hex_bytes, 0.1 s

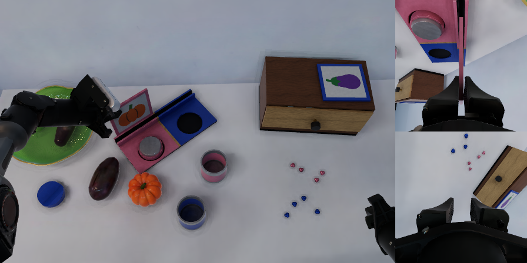R 319 665 189, 8 78 62, -47 -52 71, 26. L -211 711 458, 56 70 44, -61 -2 79, 5. Camera 855, -2 87 49, 100 2 0

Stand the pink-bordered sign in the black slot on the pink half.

7FC7FC8007FA7ED809BBA800800800800800800FFF
